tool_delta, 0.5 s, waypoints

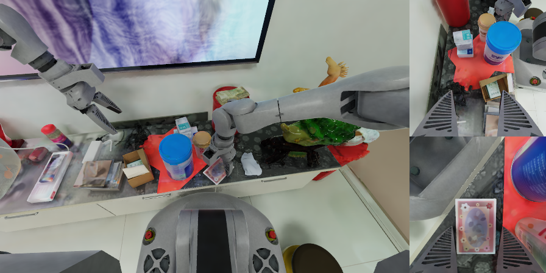R 70 688 373, 0 100 0, -71 0 70, 98. L -336 450 439, 34 94 6, 17 0 -99, 101. Base. Head 0 51. Camera 705, 0 78 63, 100 0 0

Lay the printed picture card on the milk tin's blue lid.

R501498502500500500502 L500500500500500501501 B500500500 E500499
